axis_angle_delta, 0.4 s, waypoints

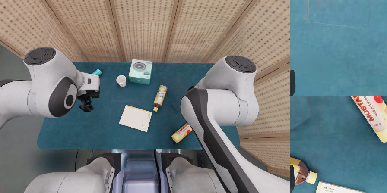R 322 -244 300, -5 2 -100, -100 -1 5, 85. L 359 238 299, 1 2 -100, -99 -10 -2, 85. Camera 158 -17 855, 37 -1 -93, 0 -100 2

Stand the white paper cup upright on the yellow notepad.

left position: 13.1 -4.1 -7.2; rotation: -0.03 0.03 1.00 29.7
